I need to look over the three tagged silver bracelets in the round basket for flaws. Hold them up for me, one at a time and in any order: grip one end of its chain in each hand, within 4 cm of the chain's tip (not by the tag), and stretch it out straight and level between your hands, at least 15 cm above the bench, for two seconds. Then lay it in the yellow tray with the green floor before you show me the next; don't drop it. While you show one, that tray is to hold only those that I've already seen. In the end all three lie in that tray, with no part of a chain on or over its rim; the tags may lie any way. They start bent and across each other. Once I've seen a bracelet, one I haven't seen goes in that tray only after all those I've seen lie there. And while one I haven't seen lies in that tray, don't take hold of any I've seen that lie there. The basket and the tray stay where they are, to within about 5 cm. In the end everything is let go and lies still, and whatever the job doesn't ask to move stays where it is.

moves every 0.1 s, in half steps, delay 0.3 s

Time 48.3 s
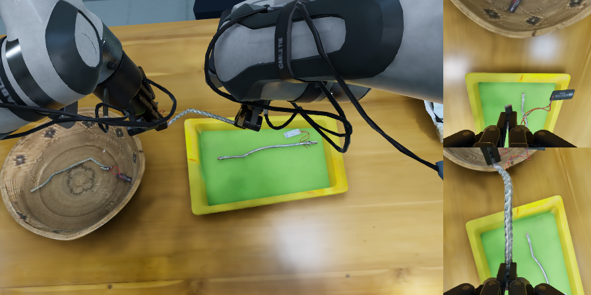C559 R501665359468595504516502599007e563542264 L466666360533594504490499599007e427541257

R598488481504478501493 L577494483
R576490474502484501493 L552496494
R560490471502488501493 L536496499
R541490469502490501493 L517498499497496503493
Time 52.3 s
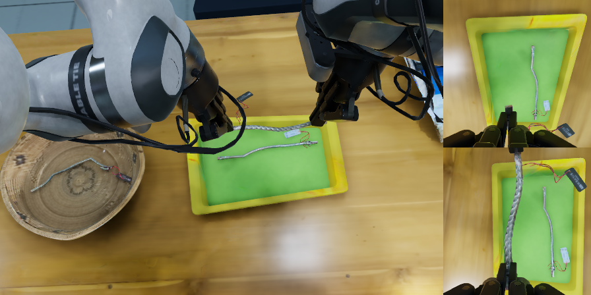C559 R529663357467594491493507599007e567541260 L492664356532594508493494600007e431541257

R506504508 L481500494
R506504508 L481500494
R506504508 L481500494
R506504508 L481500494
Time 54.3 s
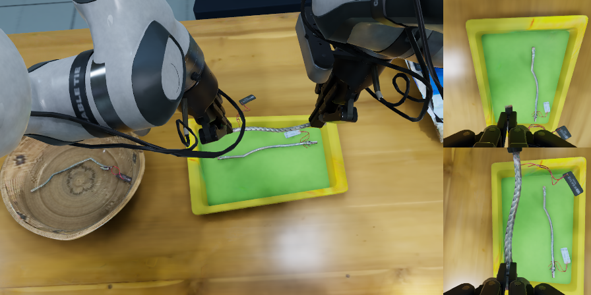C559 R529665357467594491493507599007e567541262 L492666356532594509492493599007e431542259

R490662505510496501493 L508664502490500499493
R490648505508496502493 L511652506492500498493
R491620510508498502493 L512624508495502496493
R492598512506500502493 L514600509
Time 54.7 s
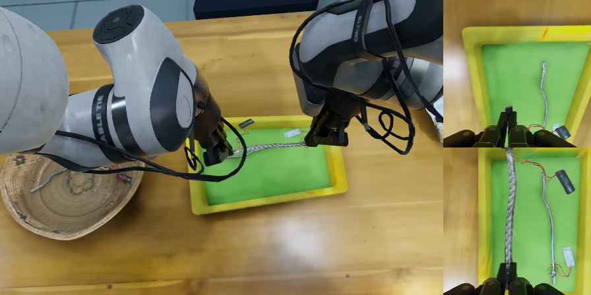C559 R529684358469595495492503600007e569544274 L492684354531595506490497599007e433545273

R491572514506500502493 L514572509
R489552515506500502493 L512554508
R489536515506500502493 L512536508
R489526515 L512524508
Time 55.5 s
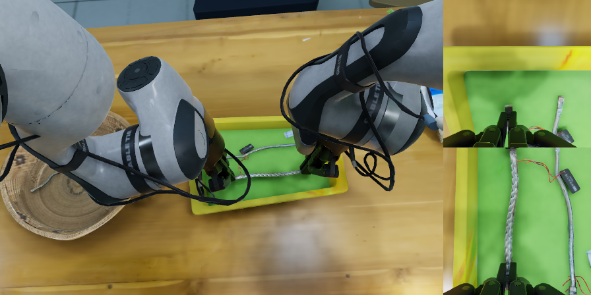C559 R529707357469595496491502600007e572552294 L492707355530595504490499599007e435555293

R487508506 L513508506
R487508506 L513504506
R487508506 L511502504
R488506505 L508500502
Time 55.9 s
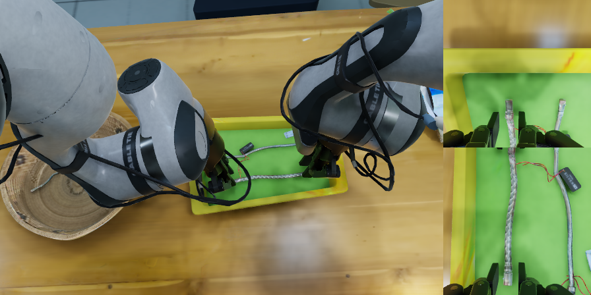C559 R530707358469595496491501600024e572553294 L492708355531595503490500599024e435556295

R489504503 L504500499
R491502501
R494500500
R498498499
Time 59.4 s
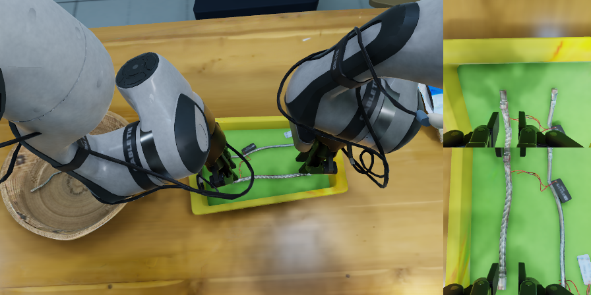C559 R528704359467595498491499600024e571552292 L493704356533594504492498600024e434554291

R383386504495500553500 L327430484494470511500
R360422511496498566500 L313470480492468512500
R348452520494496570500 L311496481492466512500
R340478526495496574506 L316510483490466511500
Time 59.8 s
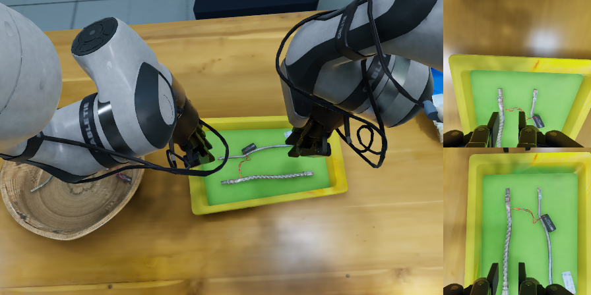C559 R519686359457590497493500600024e569546280 L479687358531595507483498599024e430545276

R334492533494496576506 L322514487491468510500
R328500537494496578508 L324514492491468510500
R327504541494498578500 L323514493491468508500
R326502545493498580500 L325514496491468508500
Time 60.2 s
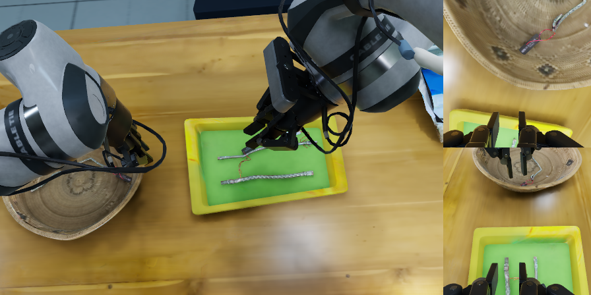C559 R498676358431572495493500600028e569546281 L450686357524597510467498594024e426542266

R325502547495500580500 L324514498491468508500
R340502547495500574500 L341514499491470508500
R355502546495502568500e510646638 L357516500490474505500
R379504543496502551500e497624606 L387518504491480503500
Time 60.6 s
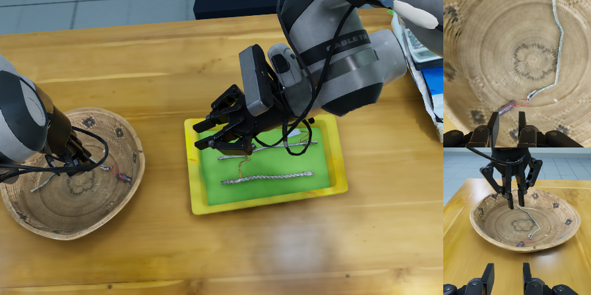C559 R475675359410543492491501600033e572556298 L422688356517598512452498588024e422542266

R397506538498504537500 L408518510491486501500
R423508532501502523500 L434518515492492499500
R440504525502502513500 L453516514492496498500
R460502521501500509500 L470514514494500498500
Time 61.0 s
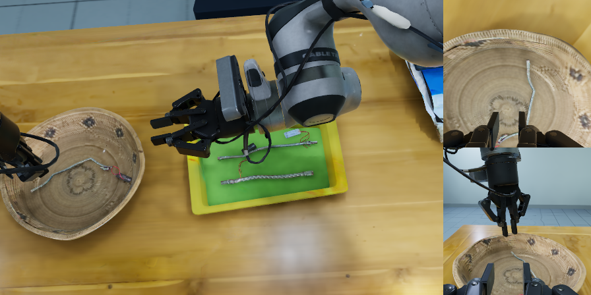C559 R456674362401515491491501600033e574570314 L401689354512598512441497581024e418542266

R474502517502500507500 L481512513494502498500
R481504513 L487510513494504498500
R484506510 L488510511494504498500
R485508508 L488510511494504498500
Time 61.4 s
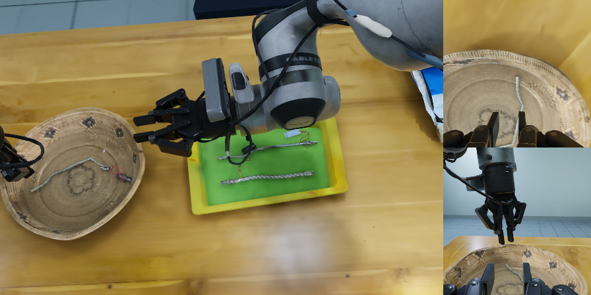C559 R449674364401509492492501600033e572577319 L395690354512599512438498579024e416543268

R485508508 L489510509494504498500
R487508508 L489510509
R490506505 L491508508
R493504502 L496506505
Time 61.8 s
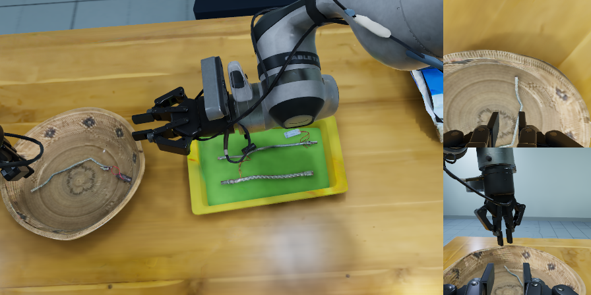C559 R449674365401508492492500600033e572577319 L395690355512599511438499579024e415543269

R497500501
hold
R503496499 L503496497
R503496497 L503496497
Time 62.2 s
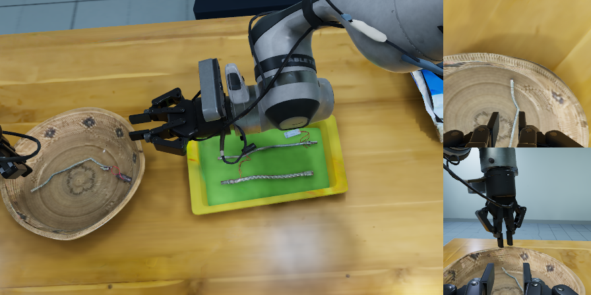C559 R447675366401506492492500600033e572580321 L393691356513599509439501580024e414544272

R504498495 L503496497
R504498495 L503496497
R504498495 L503496497
R504498495 L503496497
R504498495 L503496497
R504498495 L503496497
R504498495 L503496497
R504500495 L503496497
R504500495 L504498495
R504500495 L504500495
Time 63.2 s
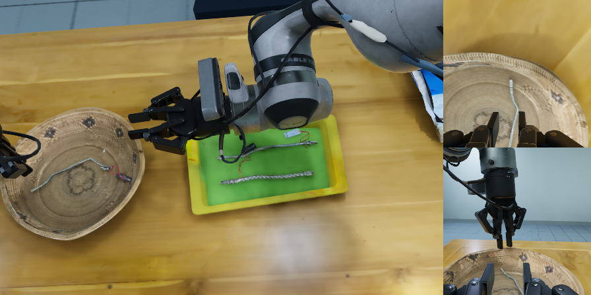C559 R447675366400506492492500600033e572580321 L393691356513599509440501580024e414544272

R503502497 L503500497
hold
hold
hold
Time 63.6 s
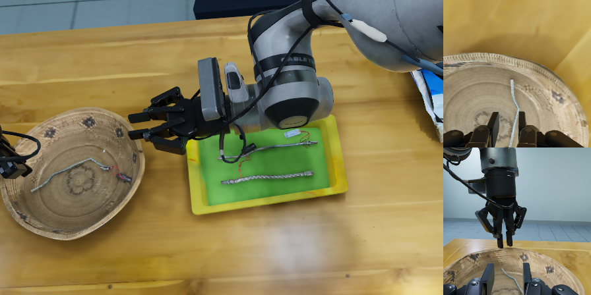C559 R447675366401506492492499600033e571580321 L393691356513599509440500580024e414544272

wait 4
L497528501500494500500
L497554501500492500500
L497554501500492500500
L495568503501490503500
L494570506501492503500
L493570508501492503500
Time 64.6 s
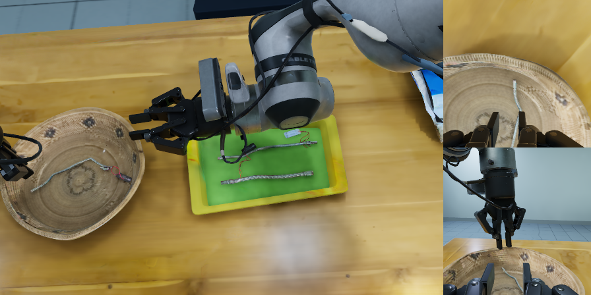C559 R447675366401507492492500600033e572579320 L394693355513599509438501579024e414544273

L493558508502494501500
L493552510
L493544515
L491538516
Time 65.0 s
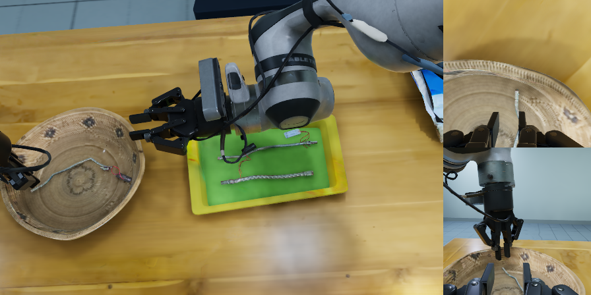C559 R447675366401507492492500600033e572580320 L394700354513599509435501576024e412546278

L490536518
L488534517
L488532517
L486530517
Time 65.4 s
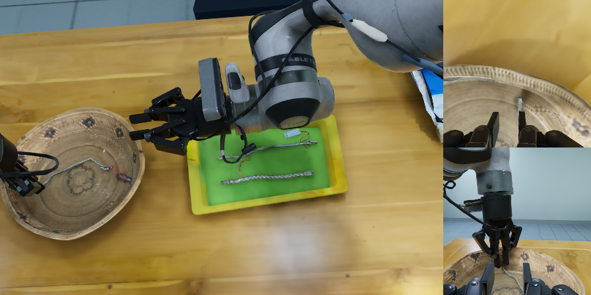C559 R447675366401507492492500600033e572580320 L394705353513599509434501575024e411548283

L486526517
L486524517
L486522517
L489520515
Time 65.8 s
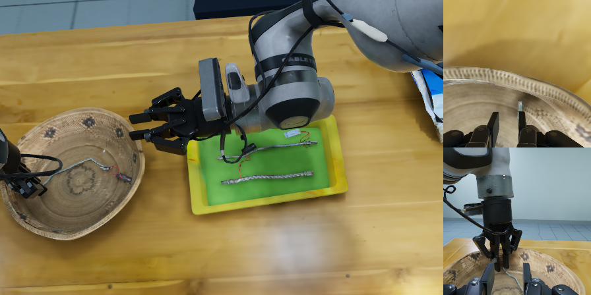C559 R447675366401507492492500600033e572580320 L394707353513599509434501576024e411549285

L489520515
L489520515
L487520515
L487518515
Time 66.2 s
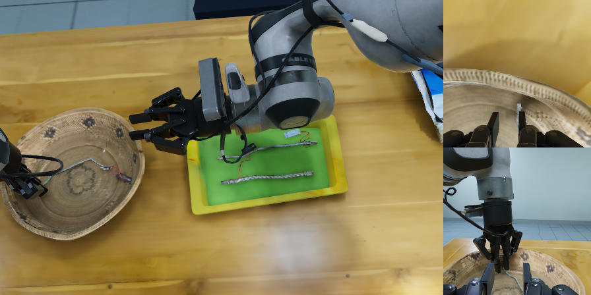C559 R447675366401507492492500600033e572580320 L394708354513599509434501576024e410550286

L487518515
L487516515
L489516515
L489514513
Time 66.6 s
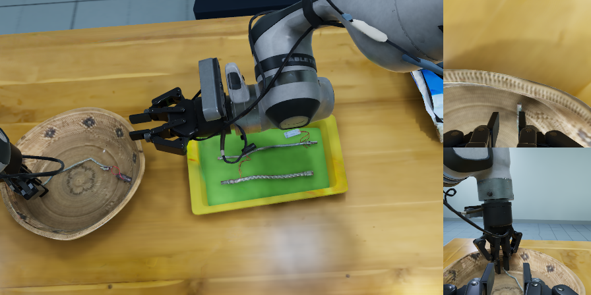C559 R447675366401507492492500600033e572580320 L394709354513599509434501576024e410550286

L493512508
L496506505
L497506501
L498506499
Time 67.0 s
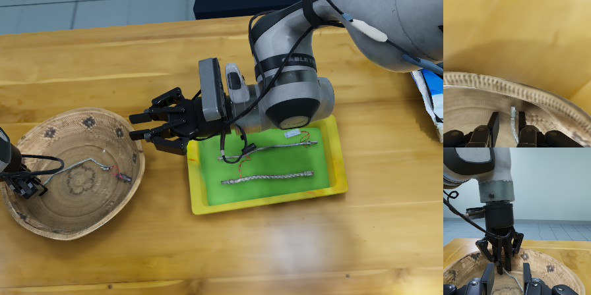C559 R447675366401507492492500600033e572580320 L393710355512599510434500575024e409551288

L499506497
L499506497499500502476
L499506497499500502476
L501506496497500501478
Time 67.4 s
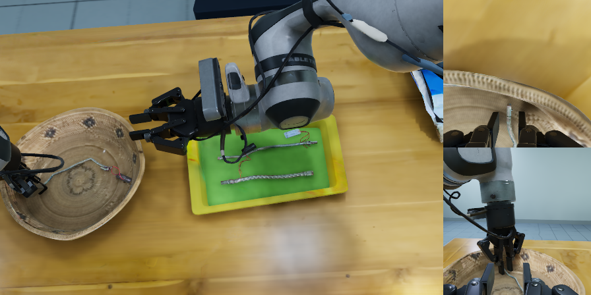C559 R447675366401507492492500600033e572580320 L393710356512599511434500575024e409552288

L505506491498500499487
L506506489
L506504487
L506504487
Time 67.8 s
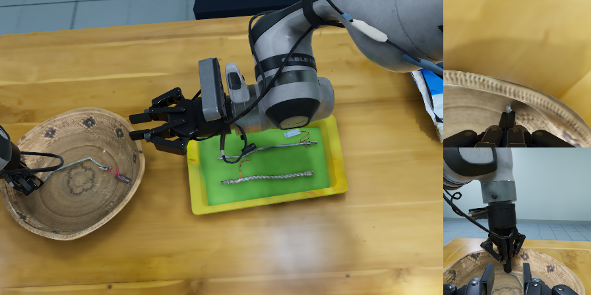C559 R447675366401507492492500600033e572580320 L392710357511599512434499575004e409552289

L506504487
L506504487
L506504487
L506504487
L506504487
L506504487
L506504487
L506504487
L506504487
L506504487
L506504487
L506504487
L512486489
L518466491
L540430498
L560396503496502499497
L577370510491510508497
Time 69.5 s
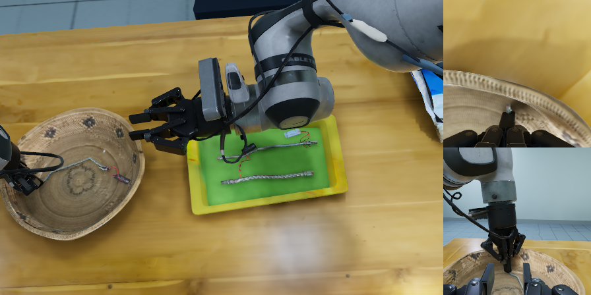C559 R447675366401507492492500600033e572580320 L392710357511599512434499575003e409552288

L585358509486518517497
L589358505483526526497
L587364505481528532497
L575368508483530534497
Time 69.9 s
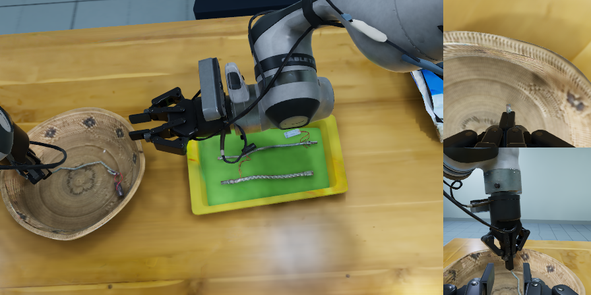C559 R447675366401507492492500600033e571580320 L400702360511599508438501579003e413548283

L568370511484532537497
L553364511485532539497
L541358509487532540497
L523350505490532543497
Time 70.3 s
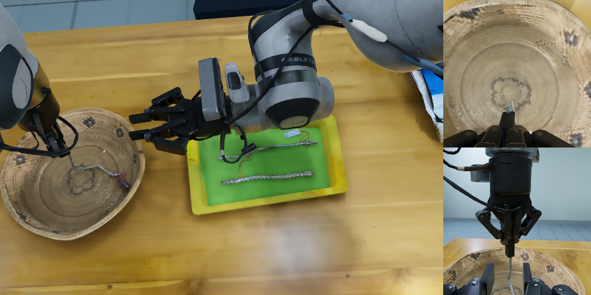C559 R447675366401507492492500600033e571580320 L414686362498600497454501589003e420544272

L510344503492532544497
L496340501496532545497
L486338498498532546497
L483346494501524536497
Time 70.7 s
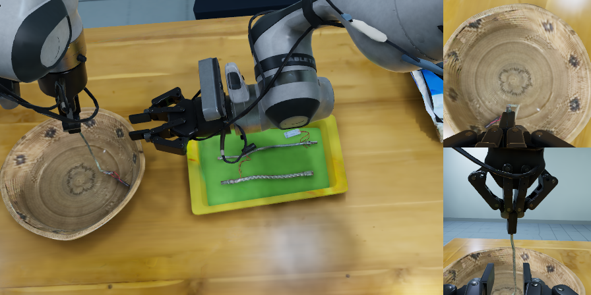C559 R447675366401507492492500600033e571580320 L423669364480598492474503597003e424542267

L480356491502516526497
L478374491503508518497
L475388492502502513497
L478408491503500509497
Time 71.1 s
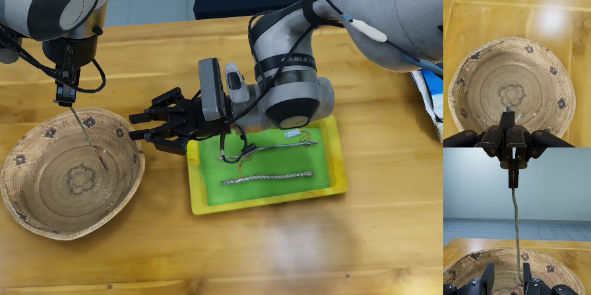C559 R447675366401507492492500600033e571580320 L425651365462593494490502599003e426541260

L480424491503498509497
L482442490502498507497
L485456489502498507497
L485462489502498507497
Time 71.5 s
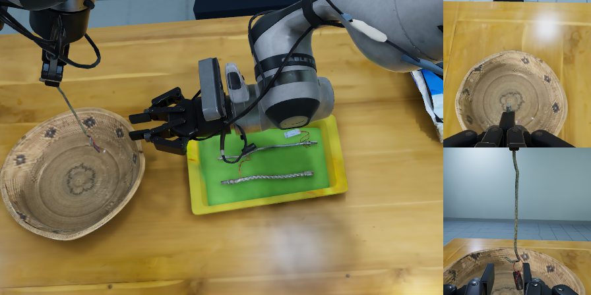C559 R447675366401507492492500600033e571580320 L424639365459591496493501600003e426541256

L485466487502498507497
L485466487502496507497
L485466489502496507497
L488468492504498506497
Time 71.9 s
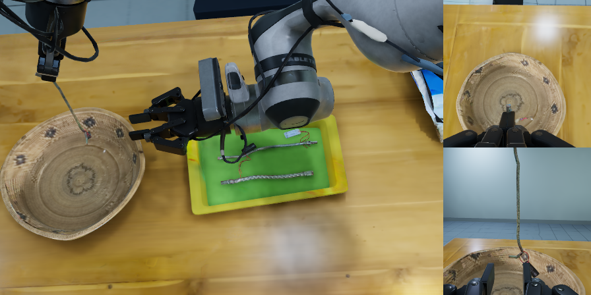C559 R447675366401507492492500600033e571580320 L424637365459591496493502600003e426541255

L492476493504498506497
L494486494
L497498497
L496506499
